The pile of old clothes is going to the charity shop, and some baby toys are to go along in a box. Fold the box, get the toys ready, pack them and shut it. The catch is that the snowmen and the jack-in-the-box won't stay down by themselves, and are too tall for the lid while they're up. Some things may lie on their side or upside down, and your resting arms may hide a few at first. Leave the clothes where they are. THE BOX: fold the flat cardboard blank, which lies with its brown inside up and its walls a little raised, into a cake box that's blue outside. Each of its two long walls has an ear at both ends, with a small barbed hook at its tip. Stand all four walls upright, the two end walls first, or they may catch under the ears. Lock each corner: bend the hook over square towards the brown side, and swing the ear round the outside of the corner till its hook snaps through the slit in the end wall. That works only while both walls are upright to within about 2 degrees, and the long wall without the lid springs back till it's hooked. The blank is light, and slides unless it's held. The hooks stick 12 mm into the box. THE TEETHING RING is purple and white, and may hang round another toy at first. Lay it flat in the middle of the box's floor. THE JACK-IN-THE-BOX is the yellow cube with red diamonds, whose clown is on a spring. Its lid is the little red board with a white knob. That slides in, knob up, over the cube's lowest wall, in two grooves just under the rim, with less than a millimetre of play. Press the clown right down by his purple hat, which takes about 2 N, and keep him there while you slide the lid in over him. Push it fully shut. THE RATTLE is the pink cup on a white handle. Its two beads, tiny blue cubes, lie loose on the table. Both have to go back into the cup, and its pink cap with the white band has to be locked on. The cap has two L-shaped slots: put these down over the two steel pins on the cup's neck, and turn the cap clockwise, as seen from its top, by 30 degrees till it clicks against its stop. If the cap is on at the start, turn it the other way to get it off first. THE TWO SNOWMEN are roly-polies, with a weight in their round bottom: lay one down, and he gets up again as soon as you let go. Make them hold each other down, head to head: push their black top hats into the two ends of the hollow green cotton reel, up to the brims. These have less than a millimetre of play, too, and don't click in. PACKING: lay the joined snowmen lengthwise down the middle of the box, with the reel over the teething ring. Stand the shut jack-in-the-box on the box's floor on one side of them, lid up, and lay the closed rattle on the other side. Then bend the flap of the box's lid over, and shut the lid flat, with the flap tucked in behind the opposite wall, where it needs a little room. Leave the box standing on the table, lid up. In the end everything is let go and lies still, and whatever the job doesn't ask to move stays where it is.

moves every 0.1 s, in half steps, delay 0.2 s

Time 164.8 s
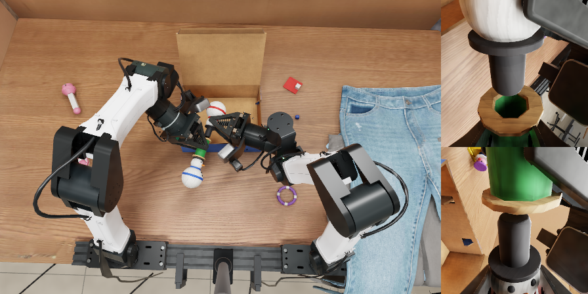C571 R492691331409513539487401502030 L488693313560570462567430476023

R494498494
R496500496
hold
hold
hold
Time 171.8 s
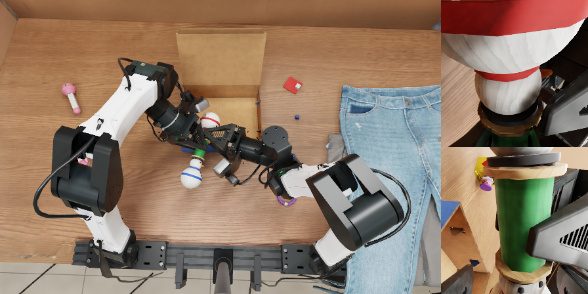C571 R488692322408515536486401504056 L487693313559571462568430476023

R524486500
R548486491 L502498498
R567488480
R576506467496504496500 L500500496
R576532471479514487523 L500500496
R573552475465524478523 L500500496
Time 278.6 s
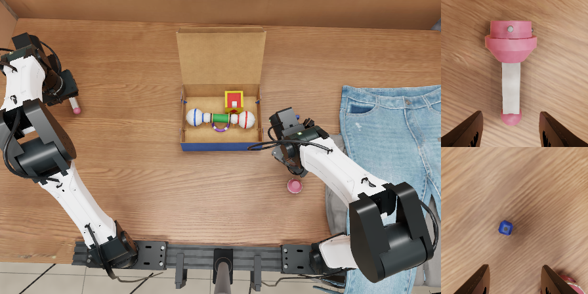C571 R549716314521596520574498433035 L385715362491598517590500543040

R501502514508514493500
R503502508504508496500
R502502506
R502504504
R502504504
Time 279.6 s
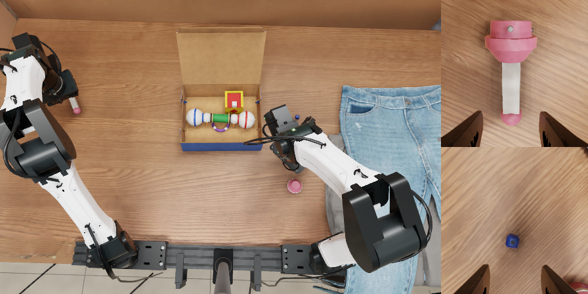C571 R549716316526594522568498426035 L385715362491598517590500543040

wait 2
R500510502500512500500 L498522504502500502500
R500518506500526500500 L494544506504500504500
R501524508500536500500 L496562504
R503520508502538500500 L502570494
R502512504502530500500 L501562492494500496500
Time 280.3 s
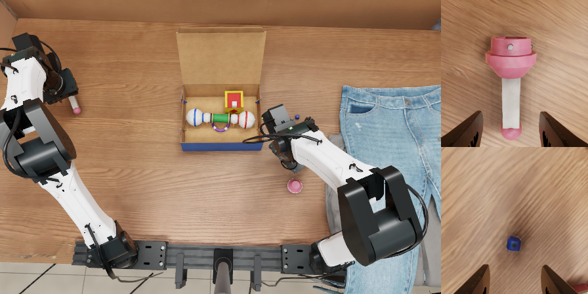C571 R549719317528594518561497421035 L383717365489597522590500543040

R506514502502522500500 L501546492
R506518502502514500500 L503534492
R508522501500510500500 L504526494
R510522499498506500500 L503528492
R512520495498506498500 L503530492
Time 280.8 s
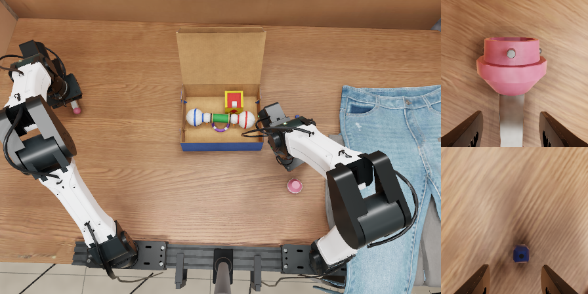C571 R548723319530594517550499413035 L383723366490597521590500543040

R514520493 L505528490
R515522491 L505524490
R517522487494502498500 L505522490
R517520483492502499500 L503520490
R517518481492502499500 L503520490
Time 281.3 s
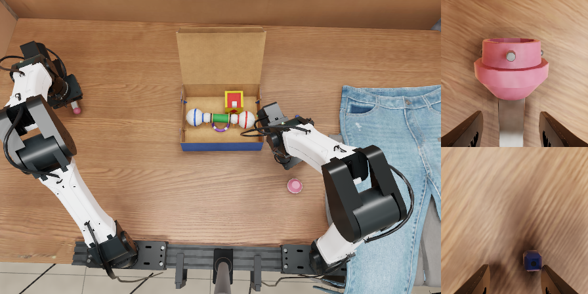C571 R548725321530594519549502413035 L383724366490597521590500543040

R515514479492502499500 L503518492
R515514479494502498500 L502512496
R515514479492502499493 L502506498500500500493
R515514479492502499493 L500500500500500500493
R513510481494500498486 L500498498500500500486
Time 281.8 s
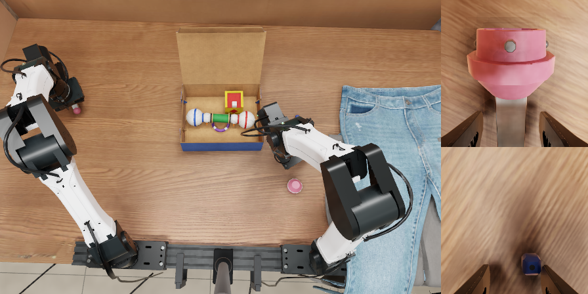C571 R548725321530594518549501413033 L383727365490598519590500543038

R507508486494500500486 L500496500500500500486
R503506490496500500487 L500496500500500500486
R503506490496500500492 L500496502500500500488
R503506490 L500496500500500500490
R503506490 L500496502500500502491
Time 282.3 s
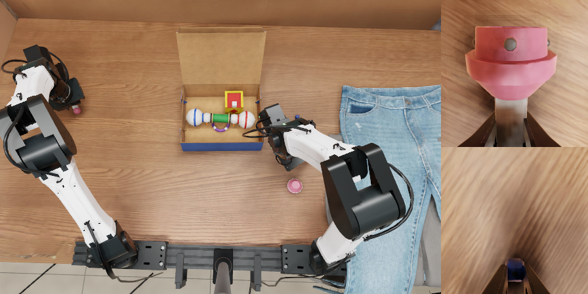C571 R549726320531594517548500412011 L384727364490598519590500543016

R503506490 L500496502500500500494
R503506492 L500496502500500500494
R501506492 L500496502
R503506492 L498496504
R503506492 L498496504
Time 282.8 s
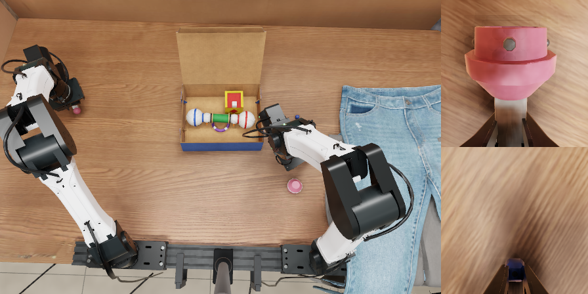C571 R550726320531594517548500412011 L384727364490598519590500543015

R501506492 L500496504
R503506492 L498496504
R503506492 L498496504
R501506492 L498496504
R501506492 L498496504
R501506492 L498496504
R501506492 L498498504
R501506492
R503506492
R501506492
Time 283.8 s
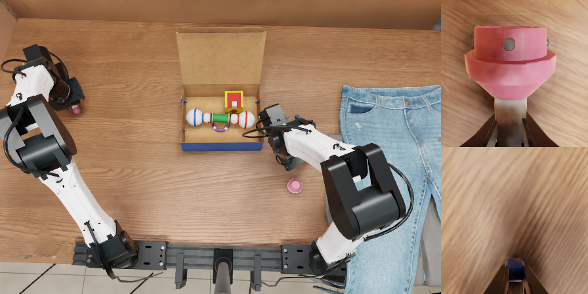C571 R550726320531594517548500412011 L384727364491598519590500543015

R499468490496500502500 L504464500
R497428488496500504500 L508428497
R475396492495504522500 L539410489512512499490
R445370522507508542500 L571396485528524498490
R432376530511510547500 L588400472532528496490
R433394520509510548500 L602414473530534492490
R437406512505510544500 L602438473523534490490
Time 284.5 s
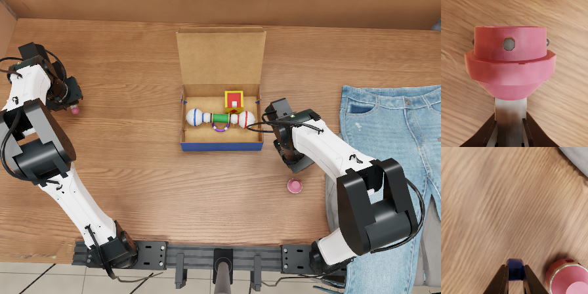C571 R549712313523597503546492411011 L389716360492597525592498539016

R449428515508508534500 L579466477513526491490
R449424517510510535500 L577470475515526491490
R450416509506510536500 L584468472519528491490
R447400509507512540500 L598460464521532491490
R453418517510508533500 L577462477520526493490
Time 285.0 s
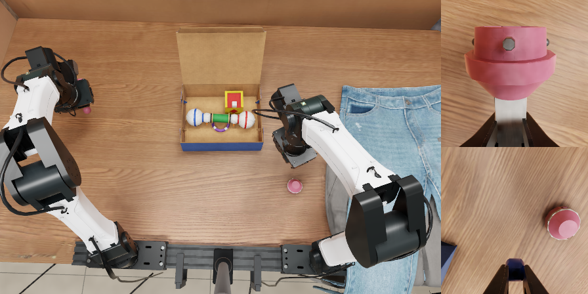C571 R543703310507600497543494410011 L401709357500594535596491526016

R453420513510510533500 L579464477519526491490
R450414505504510536500 L584472470519528491490
R446400504505512540500 L600472461519532489490
R447414509508510538500 L606468461523534488490
R450432507508508534500 L604470461525534488490
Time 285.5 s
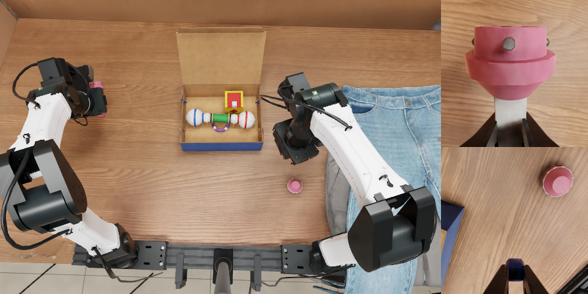C571 R537692308490599491539496408011 L415705352509589544598485511016

R454446503508508530500 L603476457523534488490
R464454506507506522500 L603480457521534489490
R473456510511506517500 L605482455521534489490
R479460511511504513500 L603484455521534489490
R483460513513504509500 L601486453521534489490
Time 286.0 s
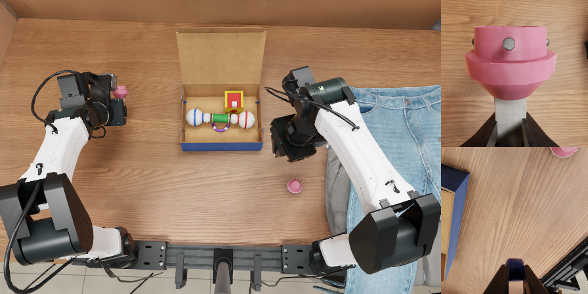C571 R531686307476596489535498406011 L434700346523580555597481488016

R485462513513502509500 L601488451521534489490
R485462513513502509500 L599488449519534489490
R489468509510502507500 L599490447519532489490
R492480505506500504500 L597490450519532487490
R496492502 L595494448517530487490
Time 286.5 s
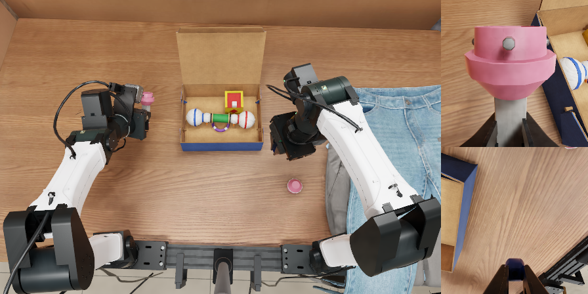C571 R530682308472596494534504406011 L452698340537570561592480466016

L593496446517530487490
L595498444515530487490
L591500444515530489490
L589502444515530489490
L587504444515530489490
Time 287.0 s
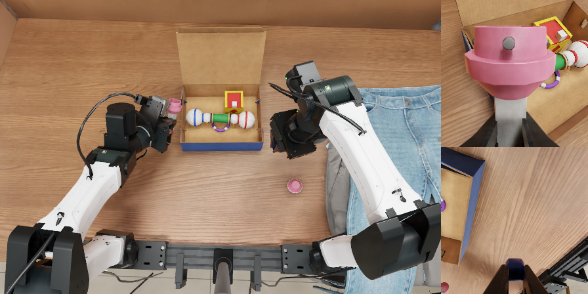C571 R530681309471596495533505406011 L471696334553558562582482446016

L585506444513528489490
L583508445513528491490
L581516445512526493490
L575526445510524495490
L573536447508524497490
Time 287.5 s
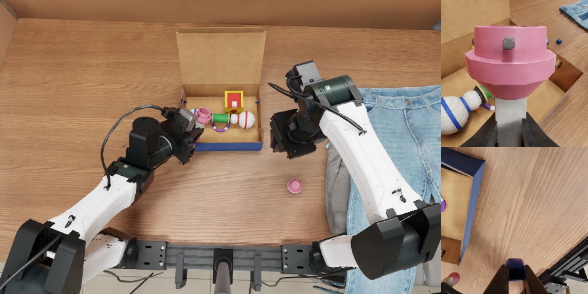C571 R530681309471596495533505406011 L488693327568545559570486430016

L571536447510524497490
L569536449510522497490
L567540448510522499490
L567544450512522499490
L561546452510522501490
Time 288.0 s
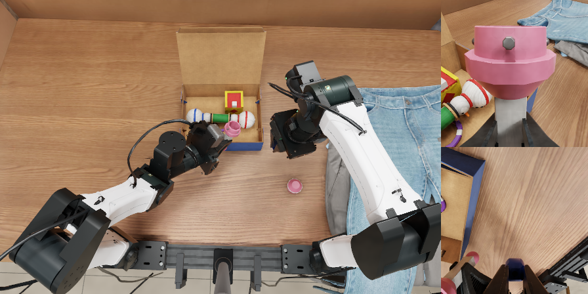C571 R530681309471596495533505406011 L508694319581532549554493416016

L537542459506516504490
L532532466508514503490
L532518472510512499490
L532520472510512501490
L529514476510510501490
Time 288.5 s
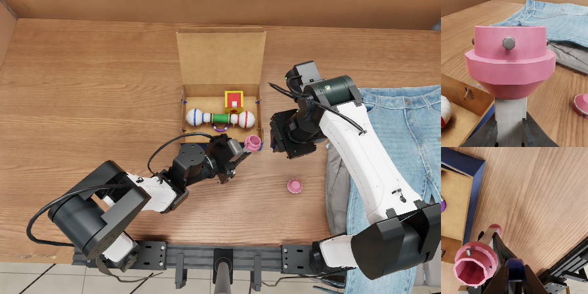C571 R530681309471596495533505406011 L518700314587528542544498410016

L525506482510510499490
L523502486510508499490
L519502487508508499490
L519500485508508499490
L519500485510508497490
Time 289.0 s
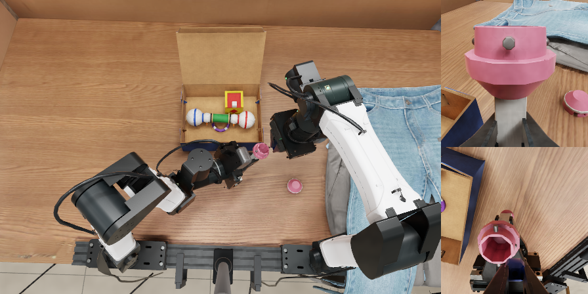C571 R529681309471596495533505406011 L523703311589526537539501408016

L521500485510508497490
L513502487506506500490
L507498488504504500490
L505494490
L503494490
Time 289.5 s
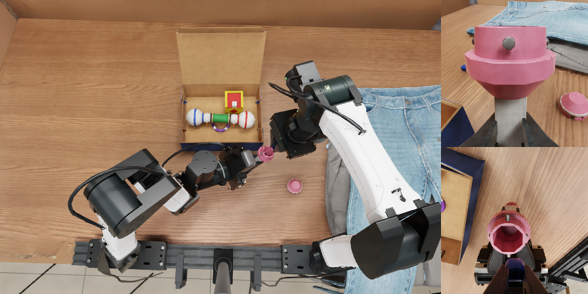C571 R529681309471596495533505406011 L525704310590525536536503407016

L503494492
L503494492
L503496492
L502498494
hold
hold
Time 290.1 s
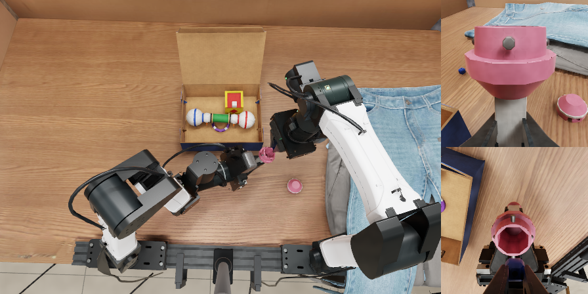C571 R529681309471596495533505406011 L526704309591524535535504406016

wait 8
R496512500
R494520498500500502500
R494528496500498502500
R495534490
R495530486
R493528484
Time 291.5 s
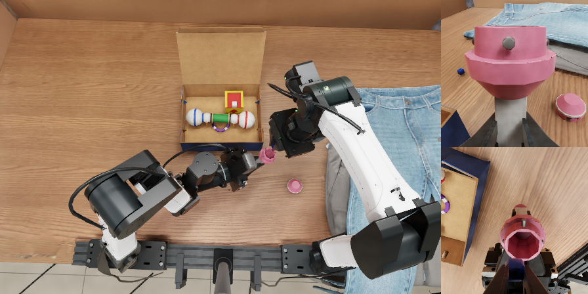C571 R529683310471596497533507406011 L526704309591524534534504406016

R493528484
R493530484
R493524486
R495518484
R495514486
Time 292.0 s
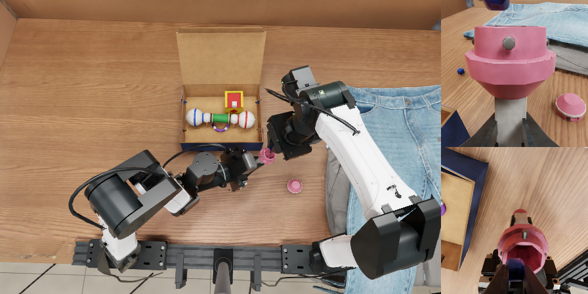C571 R528686310471596496534507406011 L526704309591524534534504406016

R497514486
R497514486
R497514488
R497508490
R498502494500500502507
R498500496500500502507
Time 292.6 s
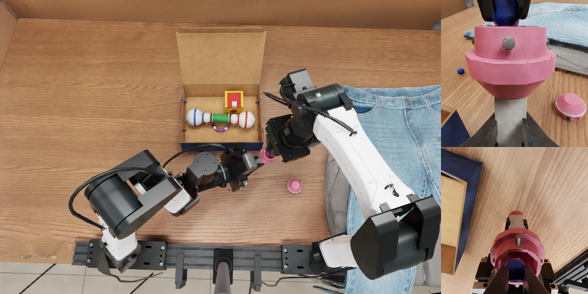C571 R528688309471596495534505406011 L526704309591524534534504406016

hold
R498496498
R498496498
hold
hold
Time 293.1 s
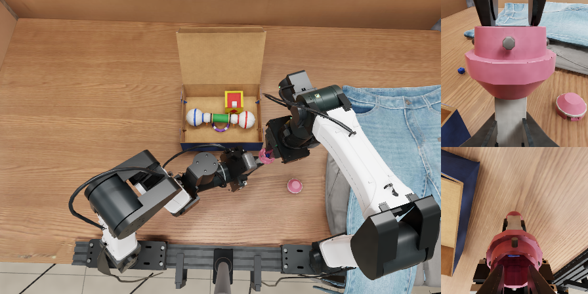C571 R528689308471596494534505406017 L526704309591524535535504406016

hold
hold
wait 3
R508482501
R514464503
R516446507
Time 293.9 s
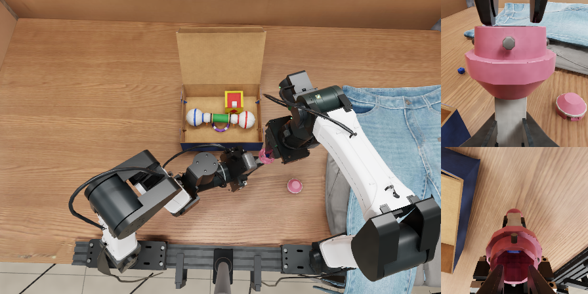C571 R528688308471595494534505406017 L526704309591524535535504406016

R515432521508498501500
R529458546513492491518
R541488572519484481518
R538506564515484479508
R548530563512482471500
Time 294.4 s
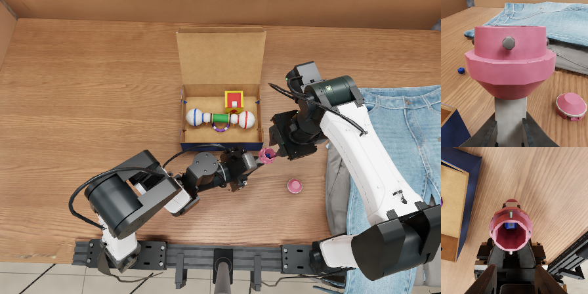C571 R530680310472596496536506407034 L526704309591524535535504406016

R551536573516482469500
R551534573516482469500
R555540571514482467500
R557544574516482465500
R557546572514482465500
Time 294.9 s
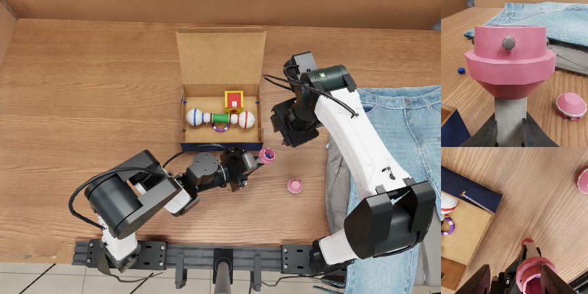C571 R535686319485599500545507411034 L526704309591524535535504406016

R559552568512482463500
R560558566512482463500
R562562562510484463500
R564572552506484462500
R563578548504484462500
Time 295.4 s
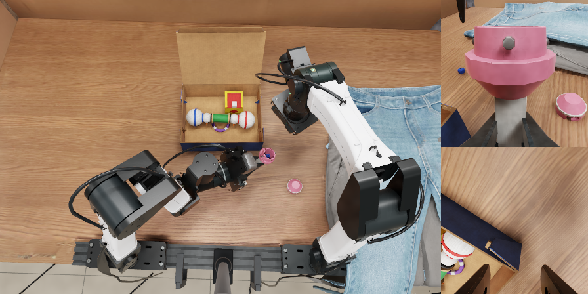C571 R541696334501599513556511418034 L526704309591524535535504406016

R561576542502484464500
R554558527498488470500
R549550521496492474500
R545546521498492476500
R543550519499494478500
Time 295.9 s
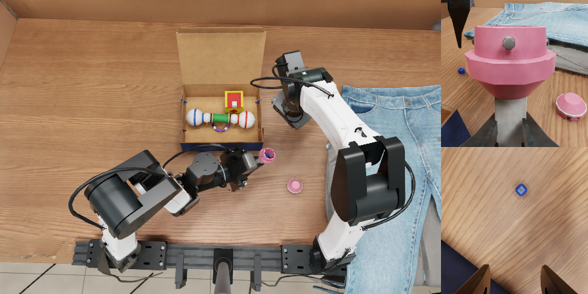C571 R547706342513597520564507423034 L526704309591524535535504406016

R541548511495494478500
R539542510495496480500
R535538510495498482500
R535536508495498484500
R534534506495498484500
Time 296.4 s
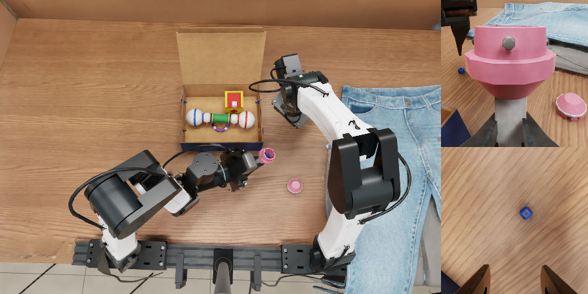C571 R549711346518596523567505426034 L526704309591524535535504406016

R534534506495498484500
R532534506495498484500
R530530502495500486500
R530526500493500488500
R528522498493500488500
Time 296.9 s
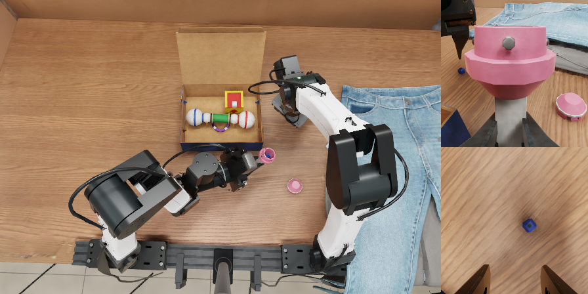C571 R550714348521595525569504428034 L526704309591524535535504406016

R528520500493502488500
R526520500495502490500
R526520500495502490500
R522514501495500492500
R514508499498500494500
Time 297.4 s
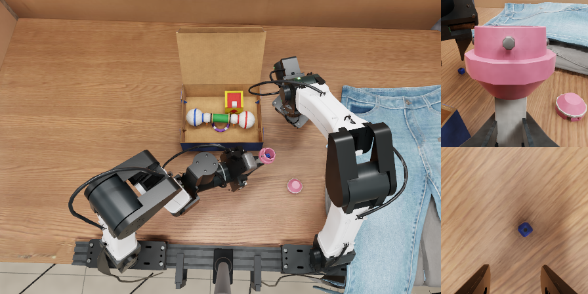C571 R552716348523595523568501427034 L526704309591524535535504406016

R506502502
hold
hold
hold
hold
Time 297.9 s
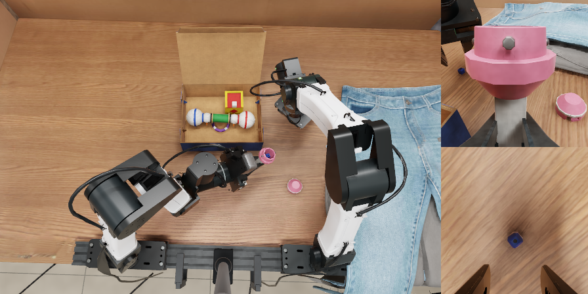C571 R554717347526594522569499427034 L526704309591524535535504406016

R500504502500484500500
R502506502500468500500
R506510496498456500500
R504506494496448502500
R498498498498444504500
R494488500500442506500
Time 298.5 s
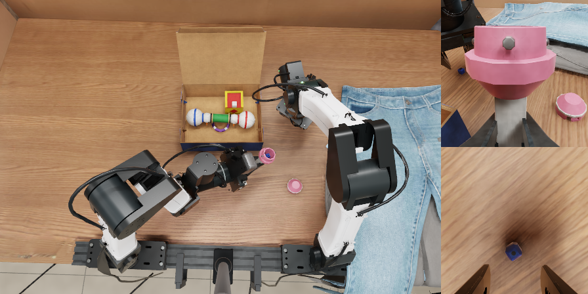C571 R557721348524594525579496439034 L526704309591524535535504406016

R490484501502440506500
R488484503503440508500
R488490505503448508500
R486496507505460508500
R486498507505470508500
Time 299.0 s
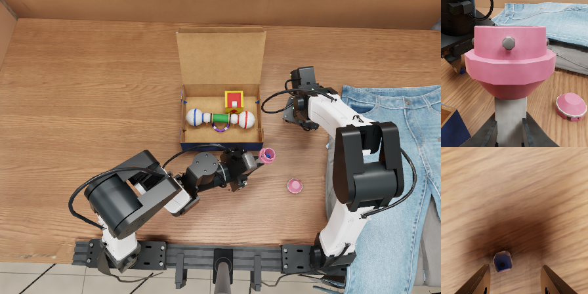C571 R559724348514595529594496468034 L526704309591524535535504406016

R484498503503478508500
R486502503501486508500
R486506503501490508500
R486512503501494508500
R488518501499496508500
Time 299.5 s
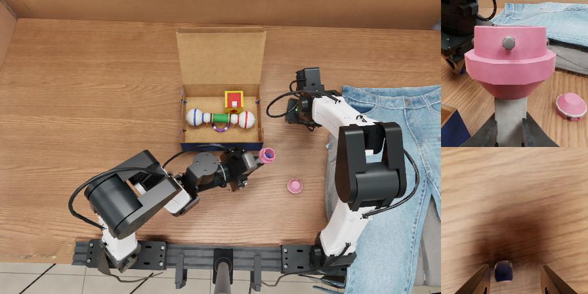C571 R559724350511594533598496479034 L526704309591524535535504406016

R488516497498496506500
R488510497498496506500
R488504495499496508500
R488504495499496508500
R488504495499498508495
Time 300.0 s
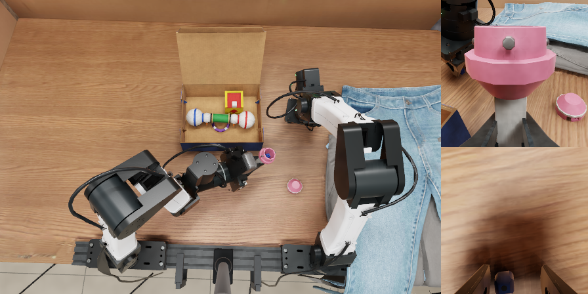C571 R559726351511594533598496480034 L526704309591524535535504406016

R488504495499498508495
R490504495498498506492
R492504495498498504492
R494504494498500502492
R498502494498500500492
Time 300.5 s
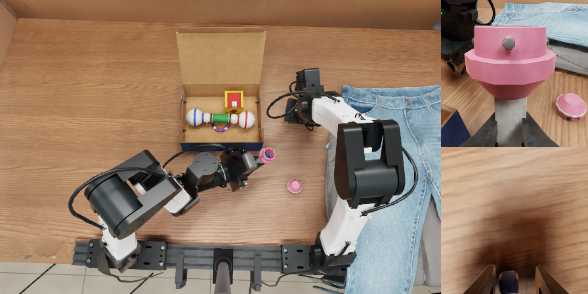C571 R558726351508594533598498481025 L526704309591524535535504406016

R500502494498500500492
R500502496498500500492
R500502496498500500494
R502502496
R502502496
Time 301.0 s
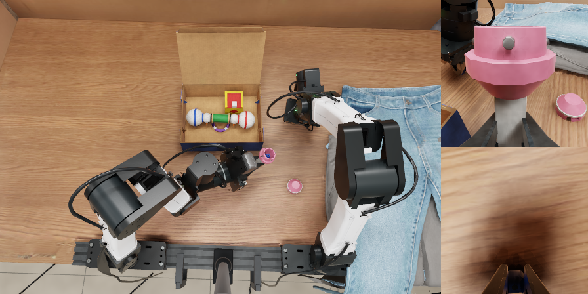C571 R557726351507594533598500481011 L526704309591524535535504406016

R502502496
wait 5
R498462496
R495424492
R479388479498488506500
R462352494509478513500
R464366524521480513500
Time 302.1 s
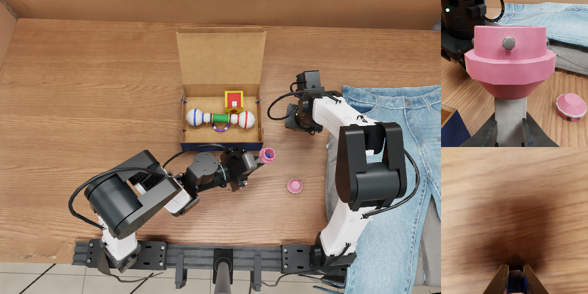C571 R558725342507597521598497482011 L526704309591524535535504406016

R453370517521476517500
R443376486509470517500
R427368463505460522500
R420356469512456527500
R415362461510454529500
